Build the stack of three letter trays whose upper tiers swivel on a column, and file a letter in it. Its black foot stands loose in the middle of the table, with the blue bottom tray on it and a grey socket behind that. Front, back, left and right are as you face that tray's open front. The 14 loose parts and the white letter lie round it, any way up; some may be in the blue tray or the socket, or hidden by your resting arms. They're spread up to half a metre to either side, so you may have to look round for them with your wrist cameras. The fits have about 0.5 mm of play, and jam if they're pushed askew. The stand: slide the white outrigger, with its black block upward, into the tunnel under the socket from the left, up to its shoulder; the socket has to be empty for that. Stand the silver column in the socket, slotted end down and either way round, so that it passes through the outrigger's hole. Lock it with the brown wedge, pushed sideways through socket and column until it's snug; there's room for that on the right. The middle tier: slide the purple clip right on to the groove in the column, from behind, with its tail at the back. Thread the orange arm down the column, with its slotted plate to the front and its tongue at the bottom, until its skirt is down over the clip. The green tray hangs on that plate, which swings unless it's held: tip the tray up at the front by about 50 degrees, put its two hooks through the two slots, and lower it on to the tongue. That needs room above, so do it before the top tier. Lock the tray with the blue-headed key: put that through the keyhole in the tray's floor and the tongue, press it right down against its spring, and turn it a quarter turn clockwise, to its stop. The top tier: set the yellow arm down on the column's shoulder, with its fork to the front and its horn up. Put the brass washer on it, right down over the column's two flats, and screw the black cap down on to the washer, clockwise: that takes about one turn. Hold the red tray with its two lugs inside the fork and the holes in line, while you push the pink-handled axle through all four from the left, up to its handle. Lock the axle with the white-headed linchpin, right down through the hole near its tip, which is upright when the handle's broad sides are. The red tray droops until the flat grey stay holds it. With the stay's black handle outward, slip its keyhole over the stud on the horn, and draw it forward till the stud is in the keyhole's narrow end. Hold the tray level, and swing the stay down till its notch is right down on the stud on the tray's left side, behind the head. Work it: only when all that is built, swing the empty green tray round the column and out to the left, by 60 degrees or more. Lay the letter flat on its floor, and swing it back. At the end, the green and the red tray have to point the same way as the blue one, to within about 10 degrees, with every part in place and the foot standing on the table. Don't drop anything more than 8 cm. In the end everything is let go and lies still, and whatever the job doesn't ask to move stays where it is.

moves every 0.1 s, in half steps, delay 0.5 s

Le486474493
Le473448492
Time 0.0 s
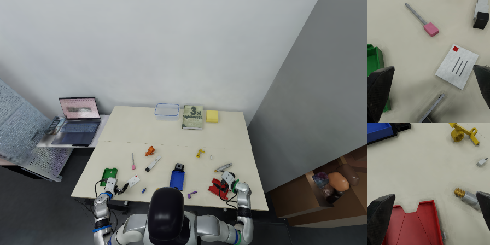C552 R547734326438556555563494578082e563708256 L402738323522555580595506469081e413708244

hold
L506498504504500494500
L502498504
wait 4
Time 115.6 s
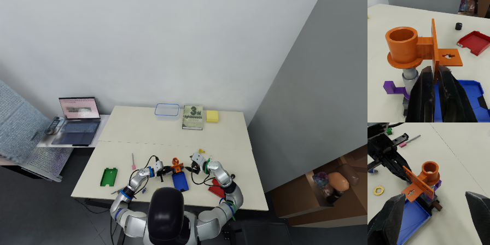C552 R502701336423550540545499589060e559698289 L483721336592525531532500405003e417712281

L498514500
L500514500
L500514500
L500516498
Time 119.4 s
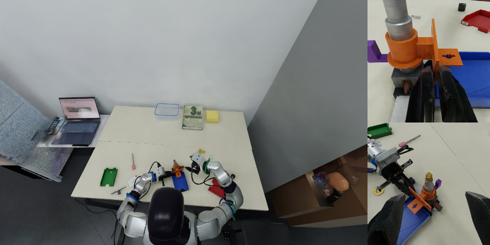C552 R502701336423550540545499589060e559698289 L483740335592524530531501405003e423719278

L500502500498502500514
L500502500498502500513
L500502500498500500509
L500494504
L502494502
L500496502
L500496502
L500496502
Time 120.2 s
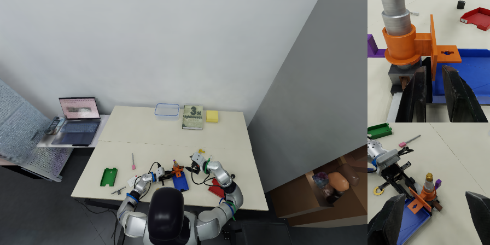C552 R502701336423550540545499589060e559698289 L482742335592525529530499405014e423719278

hold
hold
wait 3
L480496495
L463490489
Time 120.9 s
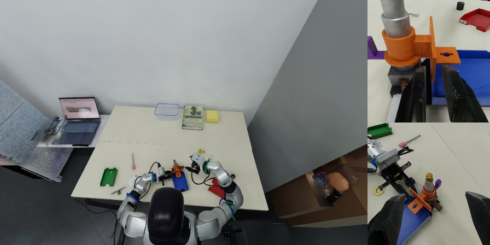C552 R502701336423550540545499589060e559698289 L483741335592525529530499405014e423719278

L449480486
L449472486502498498500
L438472499498484498500
L427476511496472500500
L441484516496474500500
L437496515494472500505
L429508515492468501505
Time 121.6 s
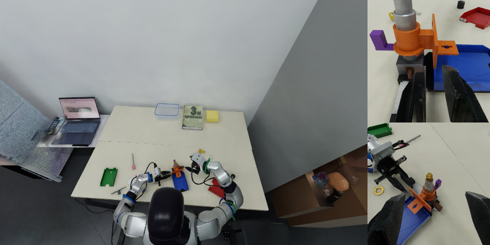C552 R502701336423550540545499589060e559698289 L476739333592526530531499405014e419717275

L429512511492470503500
L427510513494470502510
L421512514494466502509
L423514512492468503505
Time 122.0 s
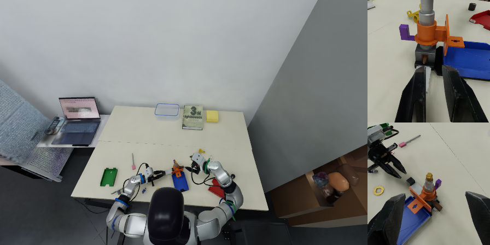C552 R502701336423550540545499589060e559698289 L465736334588526541543498410015e414713270

L421512512494468504505
L417516510492466503505
L421518508492468503500
L417514504492468503500
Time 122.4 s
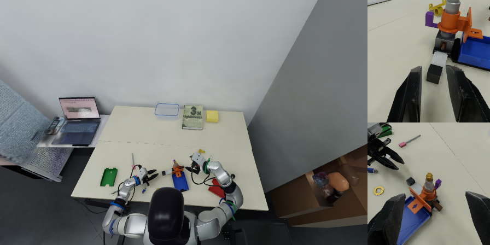C552 R502701336423550540545499589060e559698289 L454738336579529554558494419024e412711266

L412512499492466505500
L414512495492468505500
L414508492494468506500
L411508485493468508500
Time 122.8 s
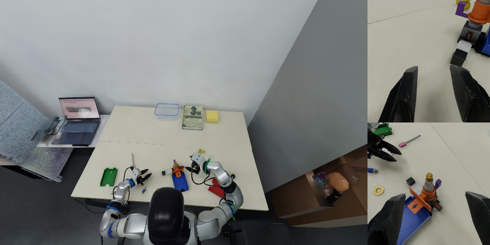C552 R502701336423550540545499589060e559698289 L441740338567533566572492431031e411710262

L409506481493468508500
L407502481495468508500
L405502479495466508500
L404502475493466510500
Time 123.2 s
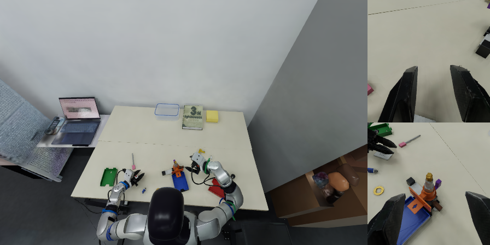C552 R502701336423550540545499589060e559698289 L429742338554537576583491445031e410708258

L404500475493468510500
L404502473493468508500
L404504473493466508500e501496484
L431502479496476506500
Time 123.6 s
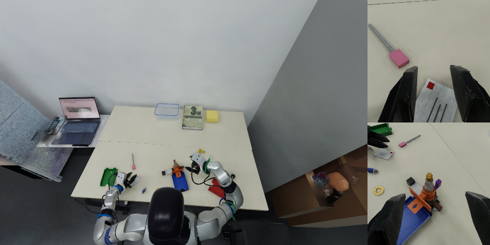C552 R502701336423550540545499589060e559698289 L415743335539541583592492461031e409705254

L439506479495480508500
L444512476493482508500
L442514474491480507500
L448512476494482506500
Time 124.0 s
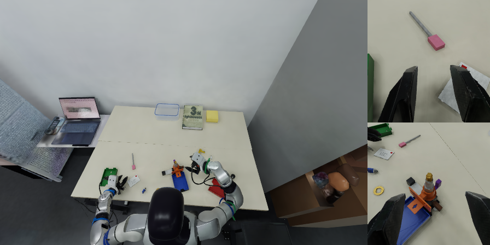C552 R502701336423550540545499589060e559698289 L401743331522545587597494478031e408703251

L455512479494486506500
L465510481496490506500
L473512484496492506500
L475512486496494504500
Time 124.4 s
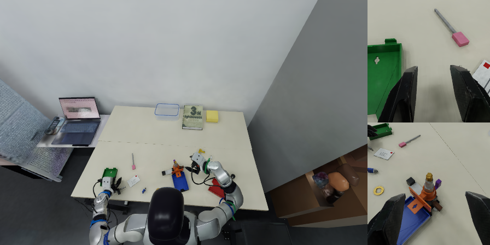C552 R502701336423550540545499589060e559698289 L393742329512545588599496489031e408703250

L475516486496494504500
L475518482496494504500
L479522480496494506500
L481518483494494506500
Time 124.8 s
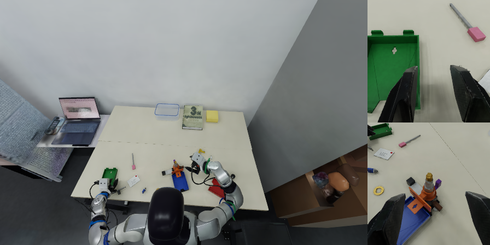C552 R502701336423550540545499589060e559698289 L387744327505547588600497496031e409703250

L485514487494496504500
L489510487496498504500
L489510487496498504500
L489508487496498504500
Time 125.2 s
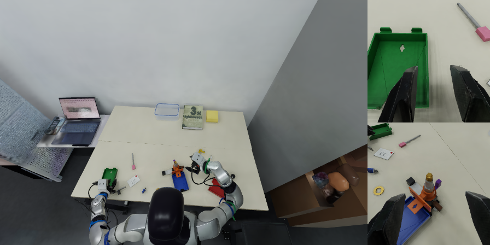C552 R502701336423550540545499589060e559698289 L384745327502547588600497499031e409704250

L489510487494498504500
L493506489
L494504494
hold
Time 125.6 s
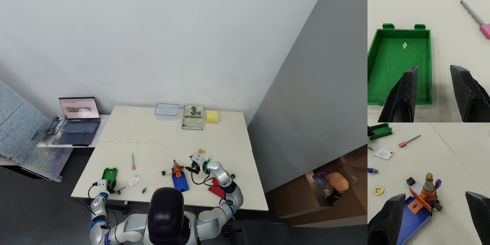C552 R502701336423550540545499589060e559698289 L383746326500547588600498501031e409705250

hold
hold
hold
hold
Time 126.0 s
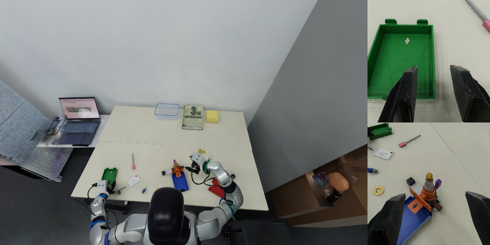C552 R502701336423550540545499589060e559698289 L383747325499548587600499501031e409705250

L501508516500500500486
L502514528500500500486
L502520526498500500492
L503524514
L503524512
L503520512
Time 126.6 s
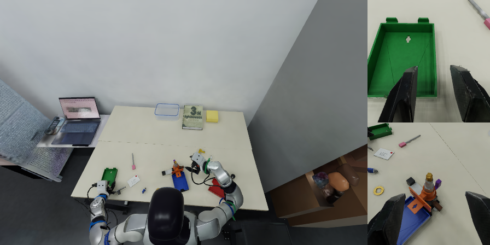C552 R502701336423550540545499589060e559698289 L382747325499549587600500501029e409705251

L503516508
L505514508
L505514510
L505514512
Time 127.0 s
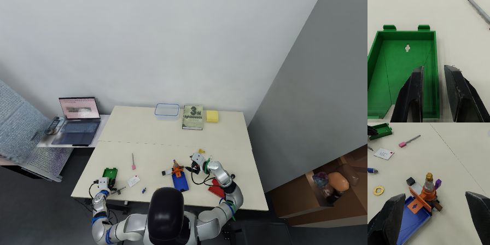C552 R502701336423550540545499589060e559698289 L382748330498548588600500502018e409707255

L505514510
L506510506
L506508502
L506504500
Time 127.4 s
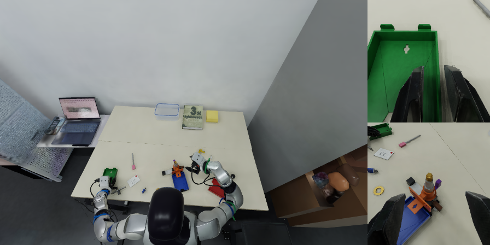C552 R502701336423550540545499589060e559698289 L382750332498549587600500502018e410708258

L508504503
L508502503
L508502503
L506502502
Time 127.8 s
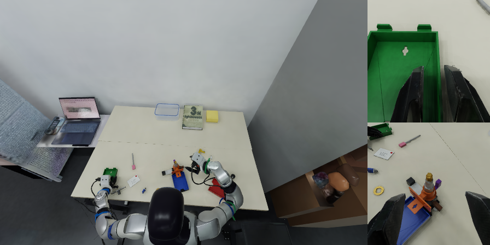C552 R502701336423550540545499589060e559698289 L382751334498549587600500502018e410709260

hold
hold
hold
L500500500500500500481
L500500500500500500481
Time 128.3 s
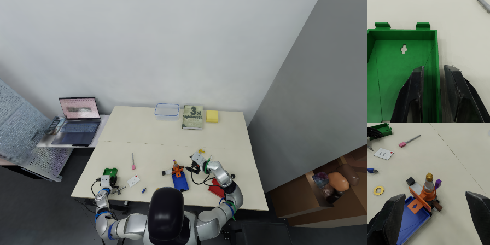C552 R502701336423550540545499589060e559698289 L382752334498550587600500502018e410709260

L500500500500500500493
hold
hold
hold
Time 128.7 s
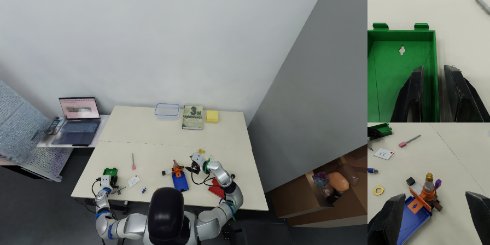C552 R502701336423550540545499589060e559698289 L382752334499549587600500502013e410709261

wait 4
R498500498512500495500 L508480501500502498498
R496500498527498488500 L518462503500506498498
R494500496535496487500 L537442509502514494498
R496498500535498487500 L551426520507518490498
R494498500531496488500 L555428520505520488498
R496498500529496488500 L559430520505520488498
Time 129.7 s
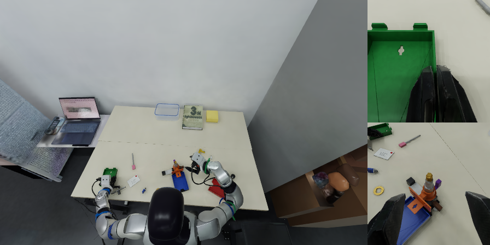C552 R502701335423550540545499589060e559698288 L383752334499549587600500501002e410709260

R496500500529498488500 L559430518505520488498
R496500500529498488500 L563430517505522488498
R498500500521498492500 L541448513505514490498
R498500502521498492500 L545450511507516490498
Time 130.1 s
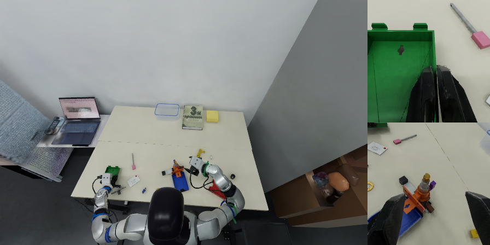C552 R501701334425547546542481589060e560699286 L389744335508550586600497492002e408704257

R498500502523498492500 L551448510505518490498
R498500500527498490500 L563436513507522490498
R498500500521500492500 L545452511505516492498
R498500500521498492487 L548456508505516492498
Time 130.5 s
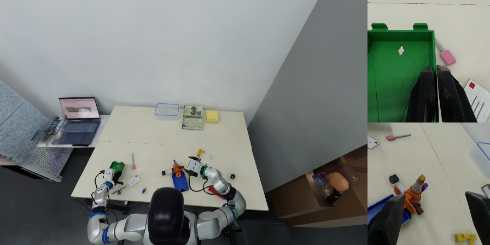C552 R501701334427544552539465585060e561700283 L399734337521549585598492480002e406699256

R498500500523498492487 L556454508505518492498
R498500500527498490492 L571444509509524491498
R496498500521498492500 L550456508507516492498
R496500498521498492500 L552460506507516492498
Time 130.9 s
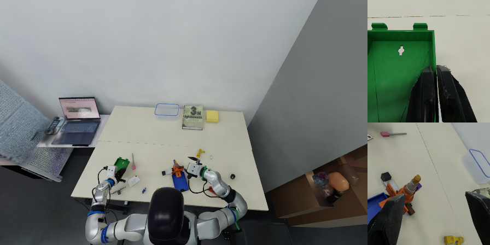C552 R500701334428541557536453580060e562700281 L408727339533546583594488470002e405696256

R498502498523498492500e509492485 L560456507506518494498
R498502498527498490500e511490481 L574450508506522494498
R496500498521498492500 L552466504504516496498
R492498495521496494500 L554470500502516496498
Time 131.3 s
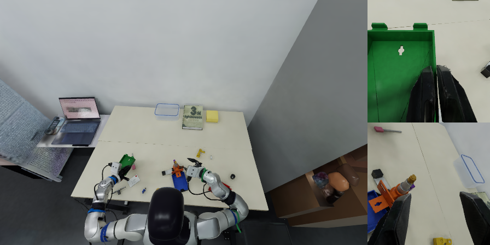C552 R500701334430537561533441574047e563701278 L418721340544543579590485459002e404694258

R496500498523498492500 L560466501504516498498
R496502498527498490500 L578458500504522500498
R496500498519498491500 L554472500502514500498
R496500496519496491500 L554478498502514502498
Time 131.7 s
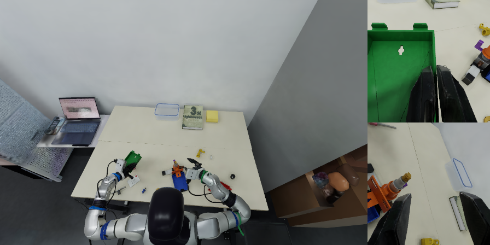C552 R500701334431532565529431566047e564700276 L428714341553539575584484448002e404692260

R496500496523498492500 L560476497502514504498
R496500496527496490500 L577466496504520506498
R496502496519498491500 L552480496500514504498
R494502496519496491500 L553488494498514504498
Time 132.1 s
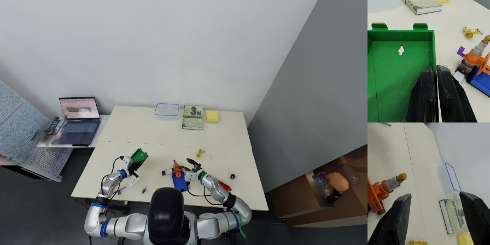C552 R500701334432527568525422557047e565700275 L439709341561538569578485439002e404691264

R498502498523498492500 L561488495500514506498
R496502496527498490500 L579482492501518508498
R498504498519498491500 L553496492498512506498
R496502496519498491500 L553506490494512506498
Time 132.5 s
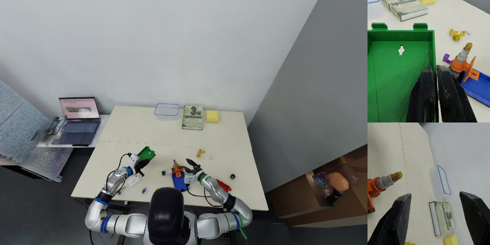C552 R499701334432522570521414547047e565700273 L450704341567538564572489431002e404688268

R496502496521498492500 L561502491495514508498
R496504496525498490500 L579496490499518508498
R498504496519498491500 L553504490497512508498
R498504496519498491500 L545508493495510508498
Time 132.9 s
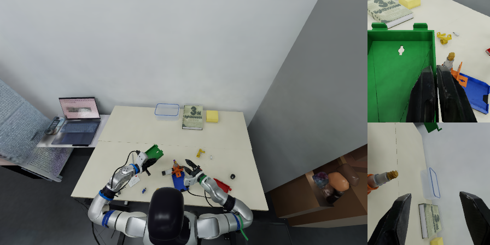C552 R499701334432516572516408535047e566700272 L461701340571540558565494424002e405687275

R498504496519498491500 L542502495498510506498
R496504496519498491500 L549498494498512504498
R496504496517498493500 L536500497500508506498
R496504496512498495500 L528498498500506504498
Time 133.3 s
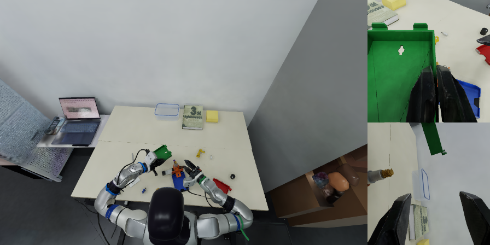C552 R498700334432510573511403524047e566700272 L473700339575543551557496418002e409688284

R496504496510498497500 L524496500
R496504496510498497500 L520496502500504500498
R498502496510498497500 L520492500
R498502494508498497500 L518492501500504502498
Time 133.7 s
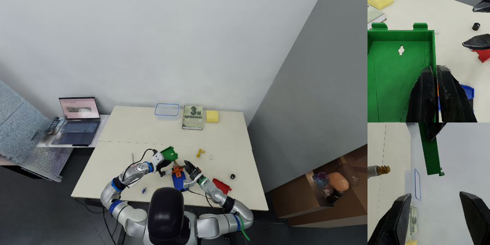C552 R498700334432506573506401513047e566700271 L481701337576547545552498414002e412689290

R498504494508498497500e497514492 L518490501
R496504496508498497500e495516492 L520492500500504502498
R498502498508500497500 L514494501
L510492503
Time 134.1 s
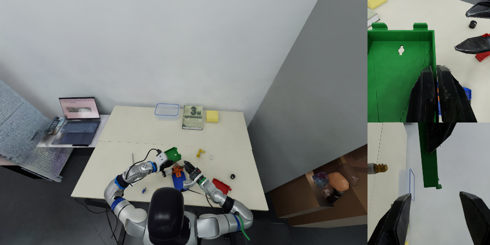C552 R498700334432502573503400506047e566700271 L485702336577549542549498413002e415689294

R498500496 L504490504
R498502496 L504490502
R498502496 L504490502
R498500496 L504490502
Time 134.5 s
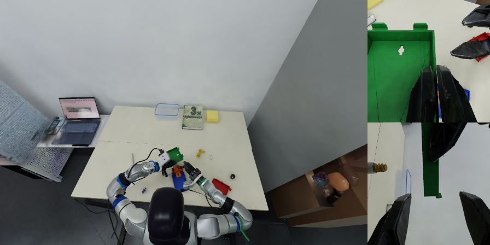C552 R498701334431500573502400502047e565702270 L487701336576550541547499412002e417689296

R496498496 L504490502
L502492502
L502494500
hold
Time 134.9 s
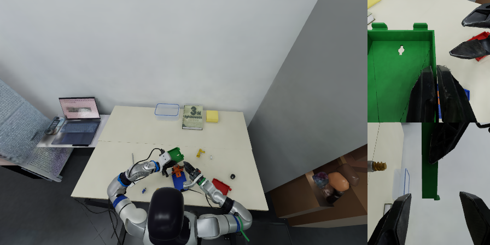C552 R498701334431500573500400500047e565702270 L488702336576551540547499412002e417689297

hold
hold
R491500513498500500489
R482500523498500500489
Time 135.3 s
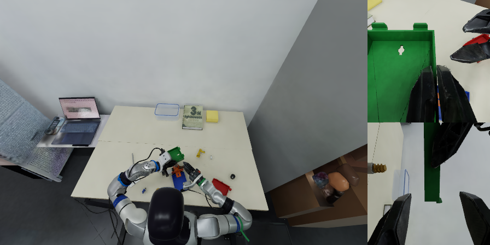C552 R497701333431499572501400499047e565702270 L488701336577550540547499412002e418689297

R480502529498500500494
R486508527
R491506519
R493504516
